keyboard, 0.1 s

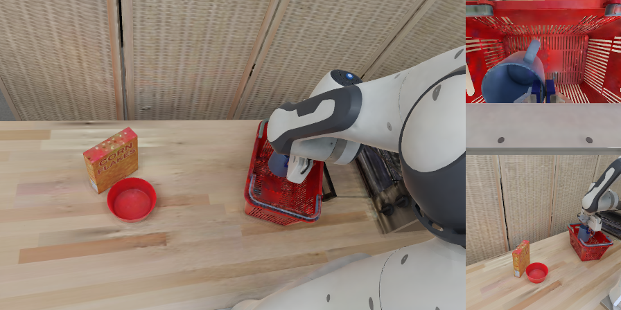R 313 654 452, 1 100 0, -22 0 -97, 5. Camera 806, 20 81 55, 97 -24 0

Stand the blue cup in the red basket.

> f9 x5
